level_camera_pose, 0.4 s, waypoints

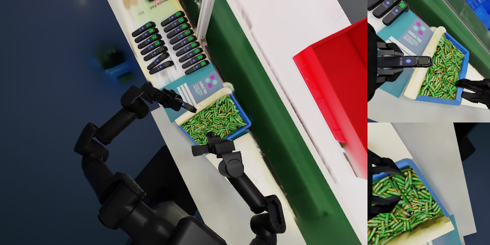R 136 1126 -43, -16 98 12, -17 -15 97, 55. L -29 1100 160, 55 83 -8, -44 21 -87, 30. Camera 1215, 0 100 5, 100 0 0
R534782239484598512483485597055 L493775290555583492456521413030

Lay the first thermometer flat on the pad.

R534777237468592524525484596056 L501774279553583481440521423000
